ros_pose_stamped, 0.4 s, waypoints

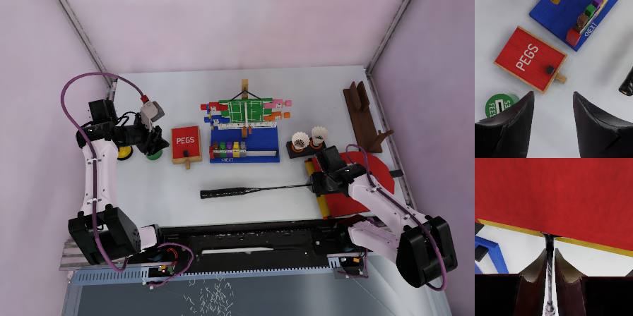R 192 -220 47, 33 -1 -95, -94 -4 -33, 6. L 300 262 217, 48 -67 -57, -81 -59 0, 40. Camera -184 38 978, 47 -1 -88, -4 -100 -2
right_pose: {position: {x: 0.1917, y: -0.2198, z: 0.0465}, orientation: {x: -0.712, y: 0.682, z: -0.122, w: 0.112}}
right_gripper: {position: 0.0063}
left_pose: {position: {x: 0.3003, y: 0.2623, z: 0.2169}, orientation: {x: 0.789, y: -0.401, z: 0.414, w: 0.212}}
left_gripper: {position: 0.0399}

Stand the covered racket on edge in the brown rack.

right_pose: {position: {x: 0.1775, y: -0.2155, z: 0.0630}, orientation: {x: -0.733, y: 0.641, z: -0.169, w: 0.155}}
right_gripper: {position: 0.0000}
left_gripper: {position: 0.0404}
